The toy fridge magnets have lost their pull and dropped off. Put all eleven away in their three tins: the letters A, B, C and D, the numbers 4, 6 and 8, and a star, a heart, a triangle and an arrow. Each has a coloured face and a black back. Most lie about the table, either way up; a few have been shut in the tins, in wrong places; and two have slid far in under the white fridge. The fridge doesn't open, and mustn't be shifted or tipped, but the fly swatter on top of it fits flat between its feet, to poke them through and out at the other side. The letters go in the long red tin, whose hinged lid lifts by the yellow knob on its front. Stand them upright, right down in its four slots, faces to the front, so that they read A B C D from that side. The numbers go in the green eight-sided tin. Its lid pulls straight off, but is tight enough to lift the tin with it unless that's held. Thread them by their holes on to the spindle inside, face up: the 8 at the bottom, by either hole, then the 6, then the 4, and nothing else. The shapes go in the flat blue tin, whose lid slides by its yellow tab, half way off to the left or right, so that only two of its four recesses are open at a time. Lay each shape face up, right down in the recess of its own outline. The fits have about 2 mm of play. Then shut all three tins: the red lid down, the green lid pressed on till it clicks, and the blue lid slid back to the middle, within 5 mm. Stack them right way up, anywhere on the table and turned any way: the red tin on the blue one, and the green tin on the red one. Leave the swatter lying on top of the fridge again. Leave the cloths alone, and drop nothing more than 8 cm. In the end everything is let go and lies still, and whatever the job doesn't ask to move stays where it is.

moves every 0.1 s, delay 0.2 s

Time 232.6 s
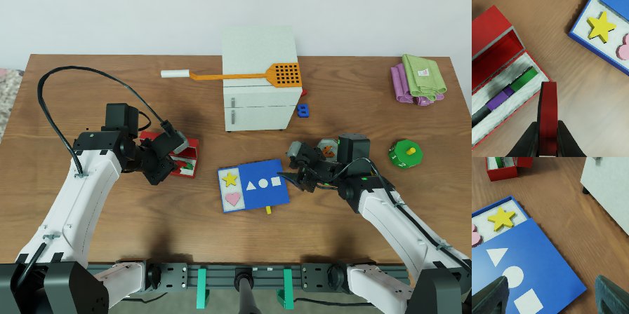C570 R543671314432562540552501586057 L457668309532592520550501414011

R559511557480529488500 L450522517514542538500
R560513559477534487500 L450523514509541539500
R561515559477537487500 L455525512505536535500
R564516559477539486500 L460525509502530531500
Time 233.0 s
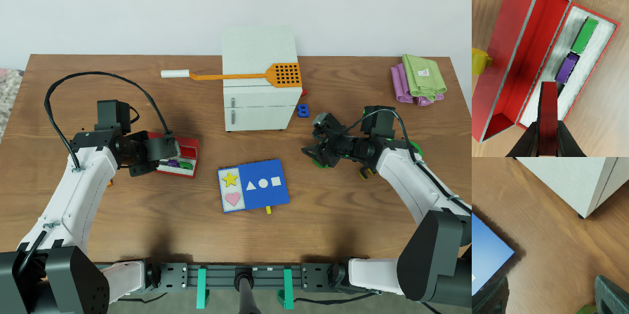C570 R559674331449575541571510569057 L445672317512595529512528405011

R554516557478540486500 L474526503499518520500
R543515556480539486500 L486525498498507510500
R513513552482538487500 L493518495498501504500
R483513549483535487500 L496511495
